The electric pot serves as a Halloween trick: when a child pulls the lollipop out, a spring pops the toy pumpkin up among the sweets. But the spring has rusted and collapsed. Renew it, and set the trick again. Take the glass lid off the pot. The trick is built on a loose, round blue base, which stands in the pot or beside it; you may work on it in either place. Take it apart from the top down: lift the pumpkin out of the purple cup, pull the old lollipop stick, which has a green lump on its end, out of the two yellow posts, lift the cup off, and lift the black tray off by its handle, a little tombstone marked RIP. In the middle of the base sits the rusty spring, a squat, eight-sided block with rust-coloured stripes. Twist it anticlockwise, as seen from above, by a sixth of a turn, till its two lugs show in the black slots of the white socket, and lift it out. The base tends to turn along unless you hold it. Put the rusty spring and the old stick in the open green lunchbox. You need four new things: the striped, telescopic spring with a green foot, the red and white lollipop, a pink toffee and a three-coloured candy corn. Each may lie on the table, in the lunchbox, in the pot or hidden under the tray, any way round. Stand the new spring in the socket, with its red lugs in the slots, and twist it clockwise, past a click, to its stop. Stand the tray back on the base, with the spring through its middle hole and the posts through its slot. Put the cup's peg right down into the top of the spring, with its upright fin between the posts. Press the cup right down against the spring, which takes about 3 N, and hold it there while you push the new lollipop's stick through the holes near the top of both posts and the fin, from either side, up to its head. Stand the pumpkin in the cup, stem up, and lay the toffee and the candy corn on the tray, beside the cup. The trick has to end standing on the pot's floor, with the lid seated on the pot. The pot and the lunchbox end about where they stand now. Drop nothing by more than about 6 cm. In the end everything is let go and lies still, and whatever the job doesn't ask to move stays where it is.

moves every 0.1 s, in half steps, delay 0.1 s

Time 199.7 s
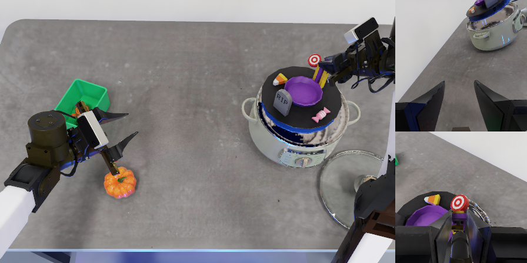C561 R573659384450566556578507562019 L465670349570536561545544422042

R522496510502508505490
R515502507502504505490
R510508507
R506510505
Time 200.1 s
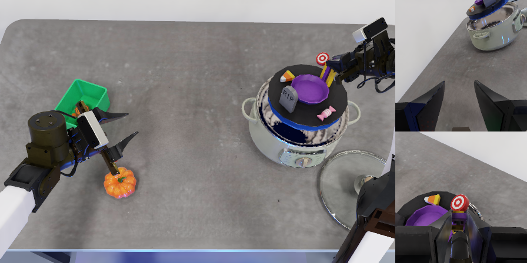C561 R578660385452565558581507559019 L465670349570536561545544422042

R505510504
R505510504
R504508506
R500500504
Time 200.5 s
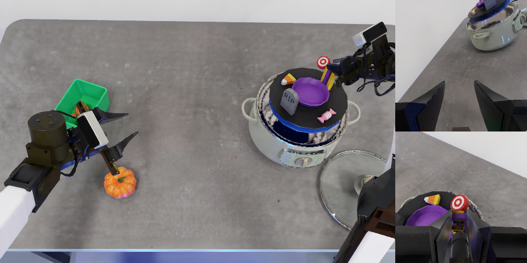C561 R579664386452566558581508558019 L465670349570536561545544422042

R498496504
R497494501
R497494501
R497494501
R496494503
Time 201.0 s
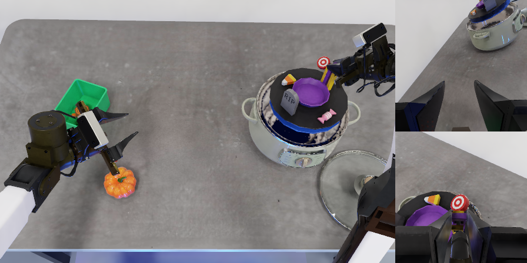C561 R579664386452565559581507558019 L465670349570536561545544422042

R497494501
R497496501
hold
hold
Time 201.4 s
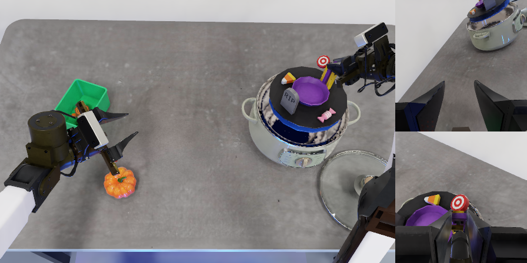C561 R579663386451564559580508559019 L465670349570536561545544422042

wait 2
R499508497503498499490
R499518497507496499490
R500522496508494497490
R501514498512494497490
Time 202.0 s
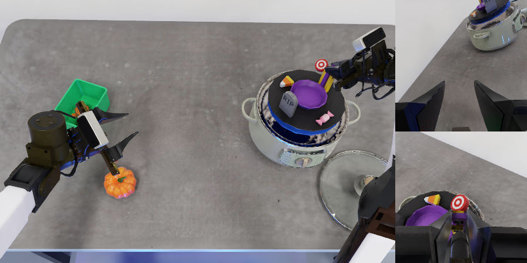C561 R579667386449563559580508560019 L465670349570536561545544422042

R499518497510494498490
R498526499505496498490
R500534500
R500536500
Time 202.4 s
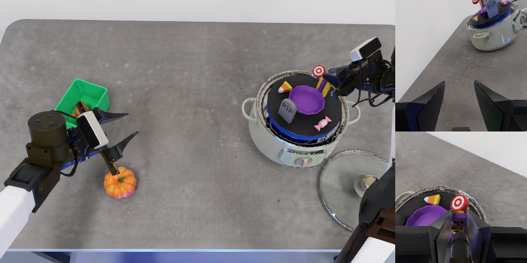C561 R579673386448562559578507562019 L465670349570536561545544422042

R500540500
R499544502505500498490
R499526502505500498490
R499520502
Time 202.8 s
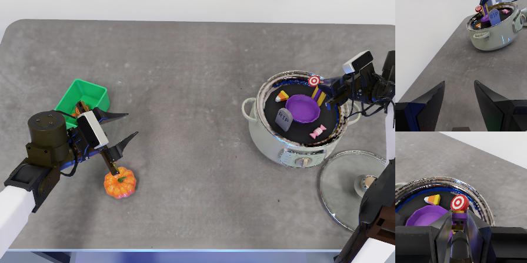C561 R579683385448562559578507562019 L465670349570536561545544422042

R499520502
R497526501
R499520502
R499516502
